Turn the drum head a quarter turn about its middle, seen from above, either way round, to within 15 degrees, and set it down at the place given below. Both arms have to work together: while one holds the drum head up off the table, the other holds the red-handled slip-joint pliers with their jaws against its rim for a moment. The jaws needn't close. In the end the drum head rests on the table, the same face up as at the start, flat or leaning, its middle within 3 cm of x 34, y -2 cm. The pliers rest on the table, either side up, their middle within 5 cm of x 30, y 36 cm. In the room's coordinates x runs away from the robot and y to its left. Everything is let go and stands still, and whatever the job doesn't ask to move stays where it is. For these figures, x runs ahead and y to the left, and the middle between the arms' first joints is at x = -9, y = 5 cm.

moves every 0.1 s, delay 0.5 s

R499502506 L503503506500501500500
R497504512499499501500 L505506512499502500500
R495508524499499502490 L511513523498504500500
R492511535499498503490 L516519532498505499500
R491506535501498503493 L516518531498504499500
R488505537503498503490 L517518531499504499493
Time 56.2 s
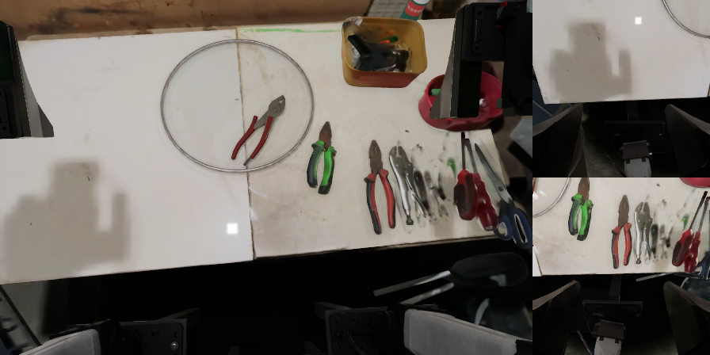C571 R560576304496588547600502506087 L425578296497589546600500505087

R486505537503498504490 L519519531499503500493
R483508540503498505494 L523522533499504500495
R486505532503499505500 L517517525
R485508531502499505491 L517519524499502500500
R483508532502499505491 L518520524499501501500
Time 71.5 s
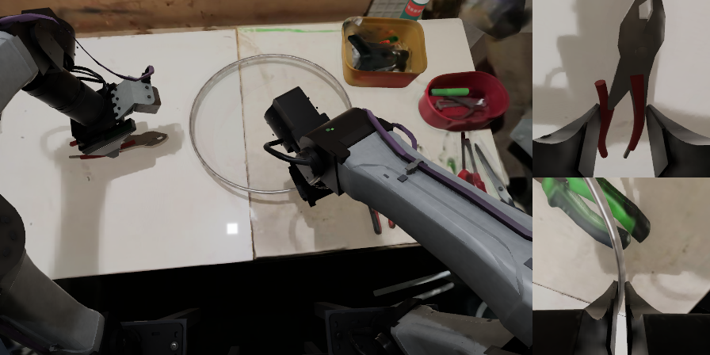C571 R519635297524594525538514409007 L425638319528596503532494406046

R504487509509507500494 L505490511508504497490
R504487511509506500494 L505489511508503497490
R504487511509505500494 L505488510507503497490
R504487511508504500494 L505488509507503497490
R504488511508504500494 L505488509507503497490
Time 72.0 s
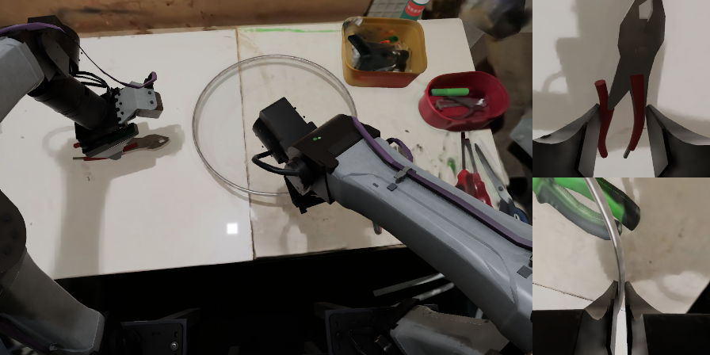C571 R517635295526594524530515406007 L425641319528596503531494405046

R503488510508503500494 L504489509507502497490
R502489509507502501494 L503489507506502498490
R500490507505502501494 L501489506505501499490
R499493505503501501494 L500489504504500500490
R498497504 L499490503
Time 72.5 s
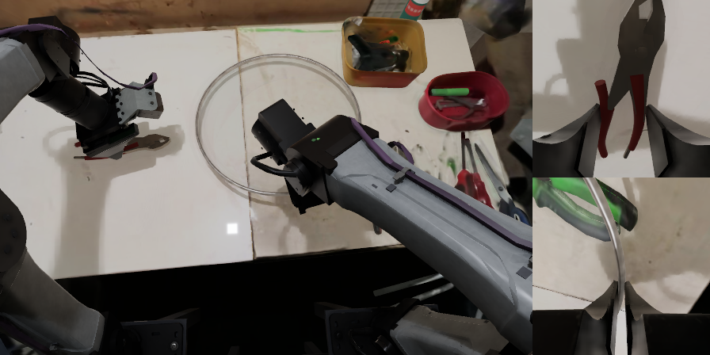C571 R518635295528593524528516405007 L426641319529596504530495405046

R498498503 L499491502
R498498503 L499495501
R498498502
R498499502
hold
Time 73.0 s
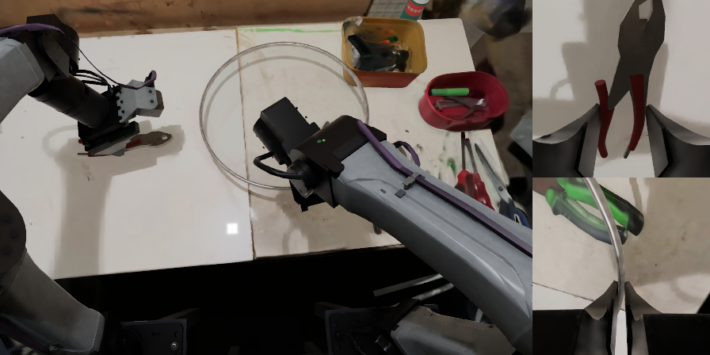C571 R519633297529591528526521406007 L427639321531595508528499404046

L499502500
hold
hold
hold
hold
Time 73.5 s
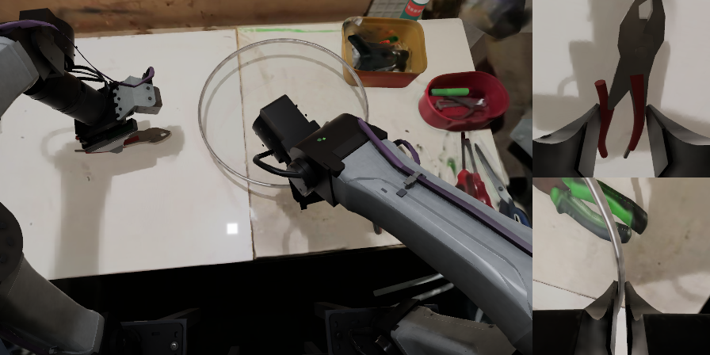C571 R518632297528591529526522406007 L427638321531595509528500404046

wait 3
R499501499500498500494 L502501500
R499500499500496500494 L505502501
R499500499500494500494 L508501502
R498499500500493500494 L511501502
R498498500500492501494 L512502502
R498498500500494501494 L509501502
R497498500501494502494 L507501502
R496497499501494502494 L507502502
R496497500501495502494 L506502502
R496497500502496503494 L505502501
R496497500502497503494 L503502501
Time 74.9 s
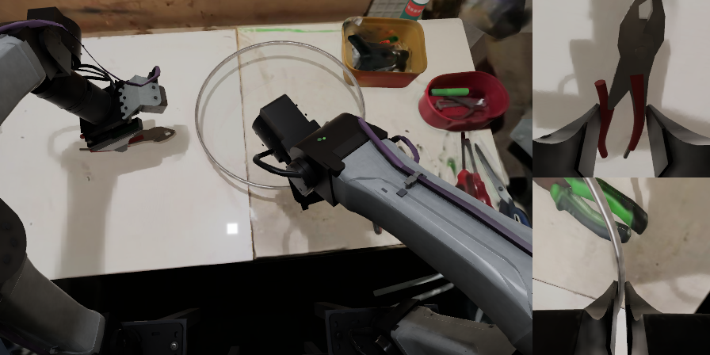C571 R518632297528591529532520407007 L430638322531595509527500404046

R496497500502498503494 L502501500
R496497500502498503494 L502502500
R497498500501498503494 L502502500
R498501499 L502502500
R499503498 L501502500
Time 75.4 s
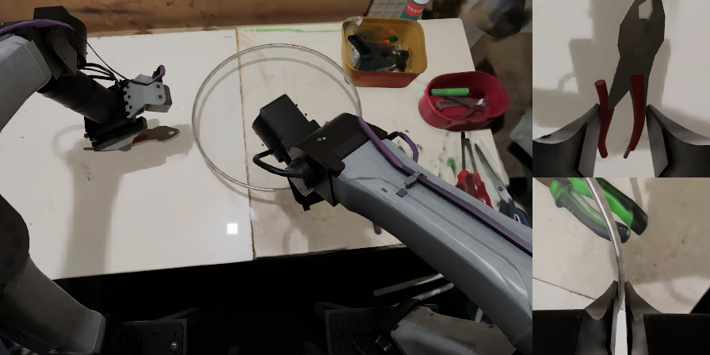C571 R518632297528591530535519408007 L431638323531595509528500404046

R500505497 L500501500
R501504497
R501502498
hold
hold
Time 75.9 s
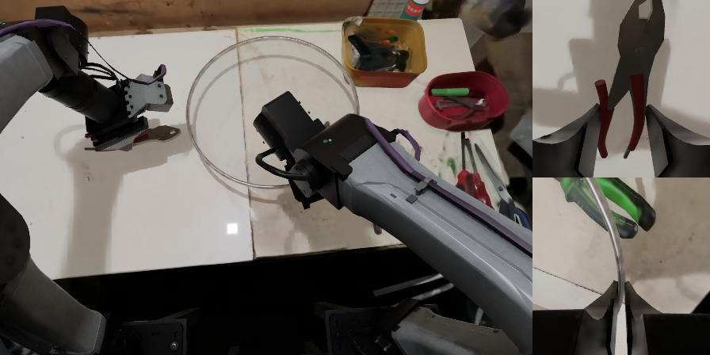C571 R517631297524591533536522410007 L431638323531595509528500404046

hold
L503503501
L506505502
L509505502
L509505502
L507505502
L506505501
L506504501
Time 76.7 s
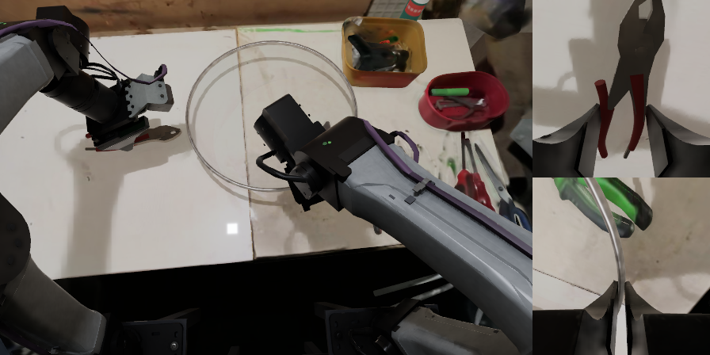C571 R517631297524592532537522409007 L432638323531595509528500404046

L507504501
L508503501
L507503501
L506503501
L506503501
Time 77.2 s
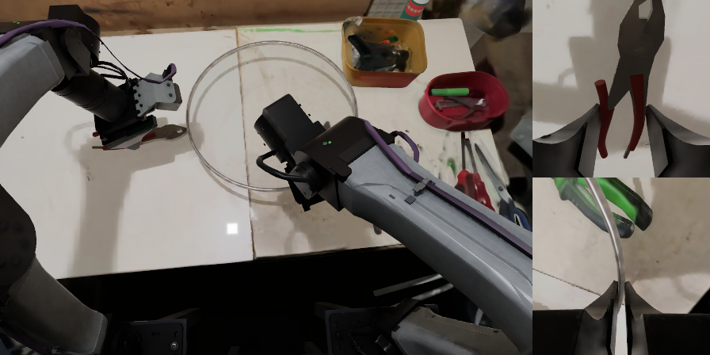C571 R517631297524592532536522409007 L435638324530595509528501404046

L506503501
L506503501
L505502501
L504501501
L503500500
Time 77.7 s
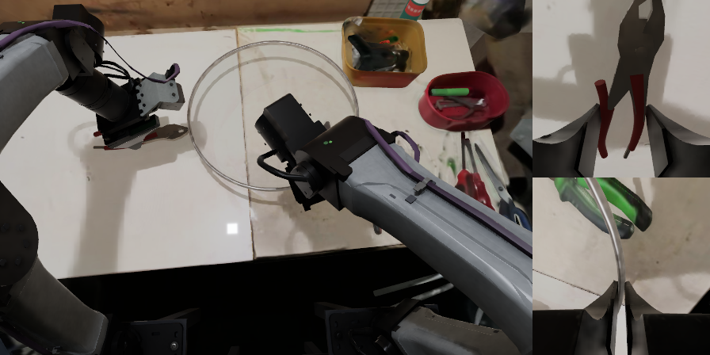C571 R518631297524592532536522409007 L435638324529595509529501404046

L503500500
L503499500
L503499500
L503500500
L503499500
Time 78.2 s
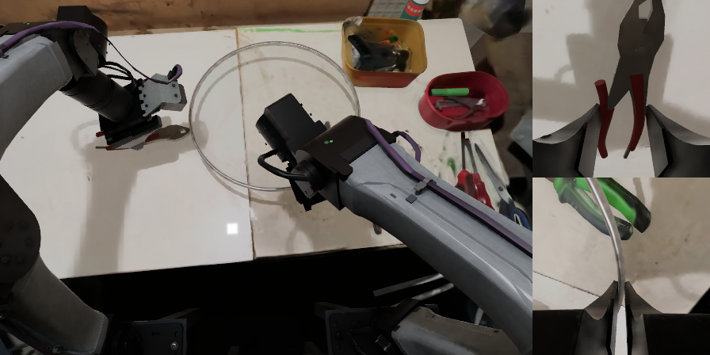C571 R518631297525592531536521409007 L436639324529595509528500404046

L503499500
L502499500
L502500500
L502500500
L502500500
L498500500
L493500500
L482500501
L471500502
R500503501 L458500503
R501505502501501500494 L444499502
R501506502 L448499498499500504490
R505512502 L451504495498501505490
R507516502499502499494 L458507493497503504490
R508518502 L460509493496503504490
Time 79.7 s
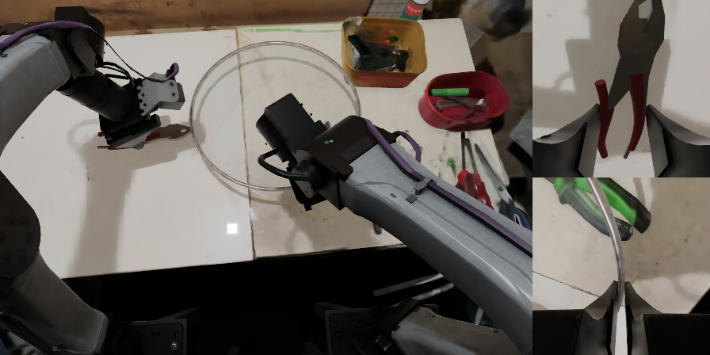C571 R518631297525592531536522409007 L432640326534594510528500404046

R507516503 L463507493497502504490
R507519503 L469509491497501505490
R506521502 L476509491497501505490
R506522501 L480511491497501505490
R505522501498501498494 L480513491497500505490
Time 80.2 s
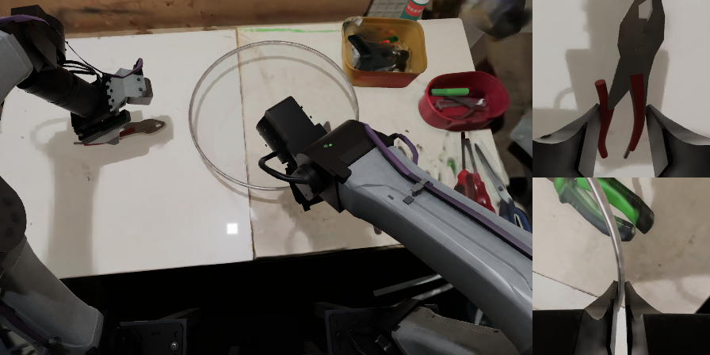C571 R518634298524591533535523409007 L420642328534593511528501404046

R505521500498501498494 L480513492498500505490
R505521500498501498494 L480514492498500505490
R505518500498501498494 L480513491497499505490
R504517500497501498494 L480513490497499505490
R505516500497501498494 L480512490497499505490
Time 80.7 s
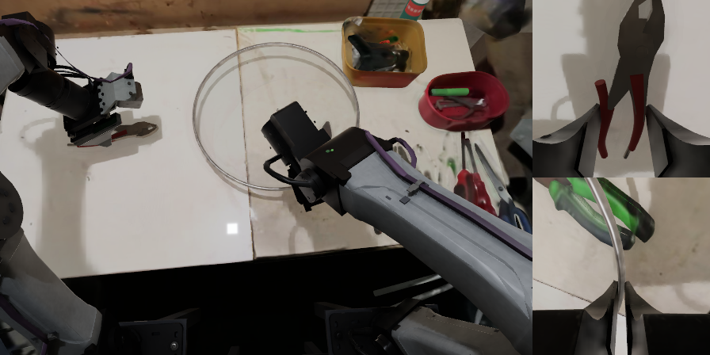C571 R519637298523591534535524409007 L418645328535593510527500404046

R505516499497501498494 L481511489497499505490
R506515498497501497494 L480510490497499505490
R506514497497501497494 L480509489497499505490
R506513497497501497494 L481508490497499505490
R506513497497501497494 L481508489497499505490
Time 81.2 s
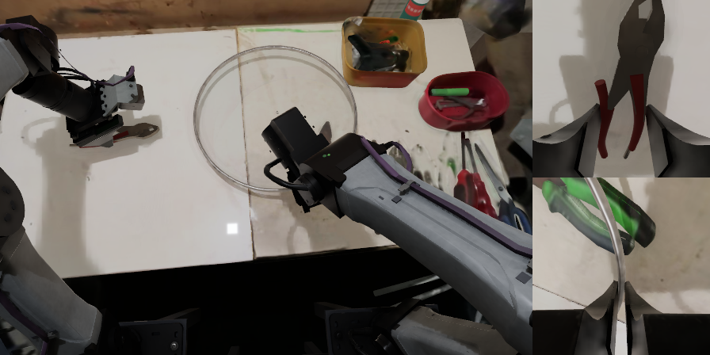C571 R519640299523591534535525410007 L418646328535593510527501404046

R506512497497501497494 L481508489497499505490
R506512497497501497494 L482507490497499505490
R505510498497501497494 L486504494498500505490
R504506499 L492503496498501504490
R503502501 L496502498
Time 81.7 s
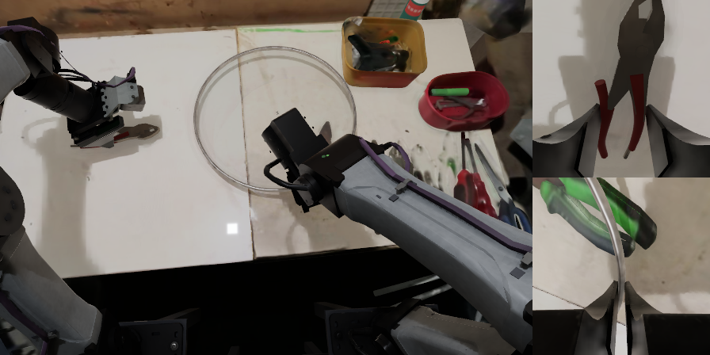C571 R519641299523591534534525409007 L417648328535593510527501404046

R502500501 L497501498
L498501498
L498501498
L498501498
L498501498
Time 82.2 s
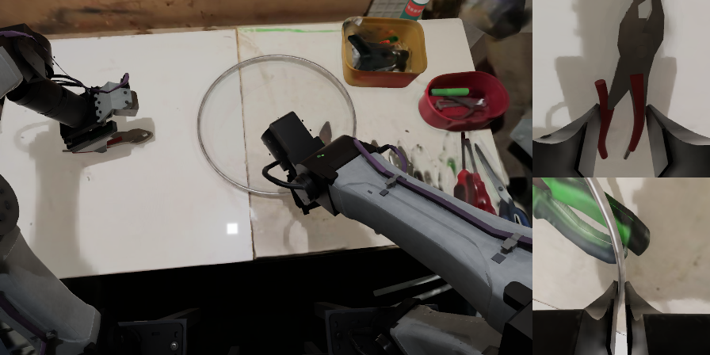C571 R519644298525592531534522409007 L413648326532594510528500404046

L498501499
L498501499
L498501499
L499501499
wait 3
R501499500500500500514 L501501499499499500514
R501498500500500500512 L501501499500499499510
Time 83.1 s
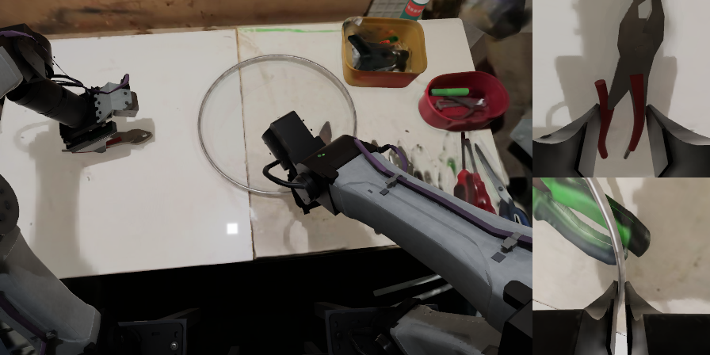C571 R520644298525592531534522409007 L413648326531595509527500404046

R501496500500500500518 L501498499500499499517
R500495499500500500507 L503496500500499498507
R499487498499500501505 L504488500500499498505
R499479498 L505480500
R499466498 L505466501501499497500
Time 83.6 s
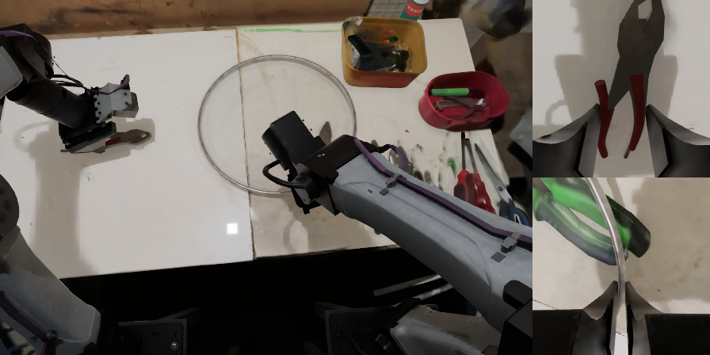C571 R520643299525591532534523409019 L412649326529595508527500404057

R500456496 L505455502501499497500
R502453493498500501515 L506451500501499497516
R504455489497500500515 L507451498501499496516
R506470486496500499509 L508463494500499496510
R507483485495500499500 L508473494501499496500
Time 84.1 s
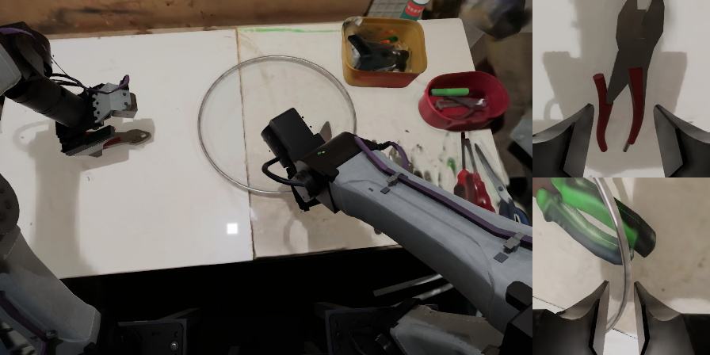C571 R519639301525591533534524409025 L411645326528596507527499404062

R507491485496500499500 L509480495501499496500
R505492488497500500500 L508482497503499497500
R503491490 L507482499503499497500
R503491491 L506482500504499497500
R502492492 L506482501504499497500
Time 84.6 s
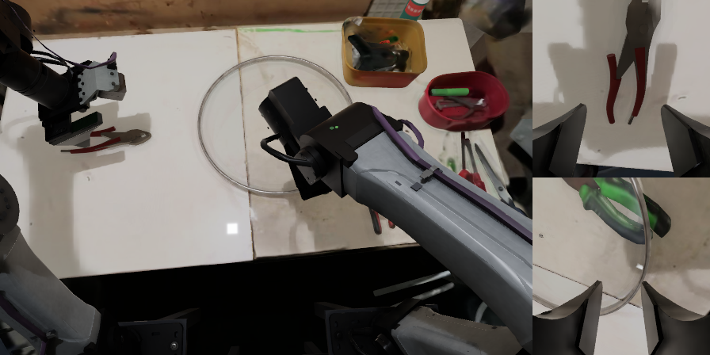C571 R518628302525591534534525409040 L411636326528596506527498404078

R500494495 L506483502505499498500
R498497498 L505487503504499498500
R497499500 L504494503503499498500
R497500500 L503501502
R497501500 L502503501
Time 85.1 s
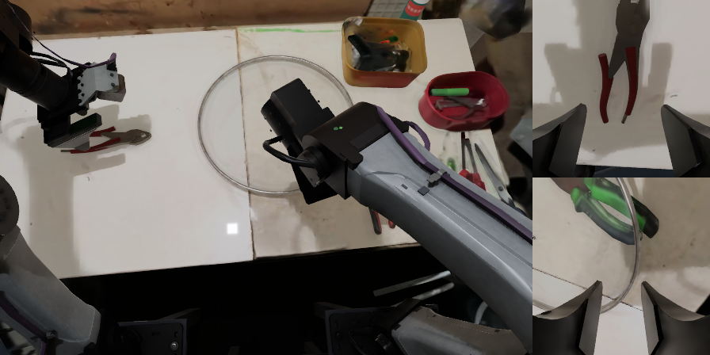C571 R520627299526591533534523409040 L411634325529596505527497404078

R497501500 L501503501
R497501500 L500504501
R498501500 L499504500
L499503501
L499503501
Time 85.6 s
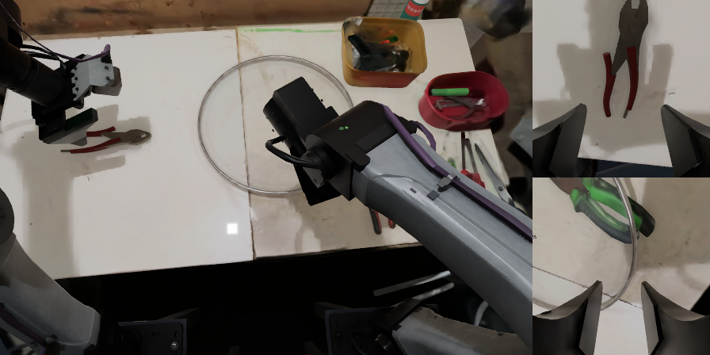C571 R520626299526591532534523409040 L413631326530595509527500404078

L499503501
L499503501
L499503501
L500503501
L499503501
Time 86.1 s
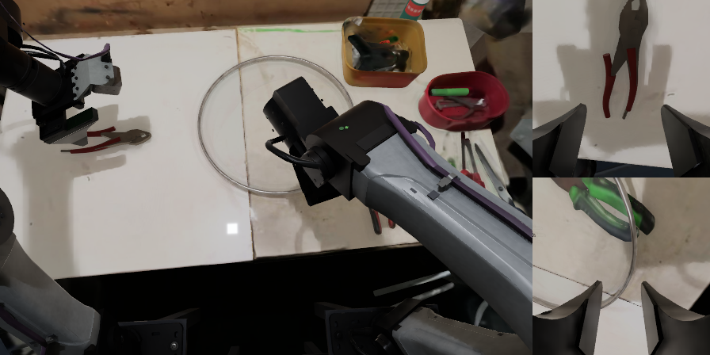C571 R520626299525591532534523409040 L413631326530595509528500404078

L499503501
L499503500
L500503500
L500503500
L500503499
L500503499
L500503498
L500503498
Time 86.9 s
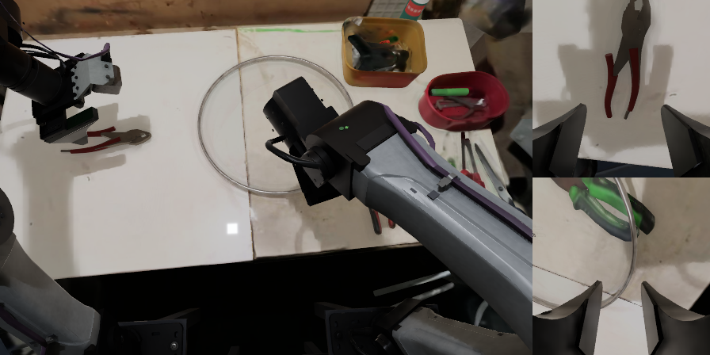C571 R520626299525591532534523409040 L412631326530595510528501404078

done
